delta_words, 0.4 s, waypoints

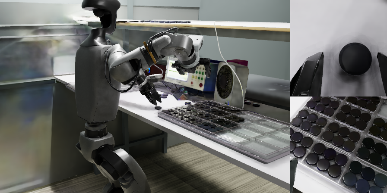R 166 182 991, 35 61 71, 89 2 -46, 82. L 54 360 1287, 60 75 -27, -42 0 -91, 44. Camera 390, 0 25 97, 100 0 0

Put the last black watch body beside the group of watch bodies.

R right 0 L near 4 tipnear 1 cw 1 open 1
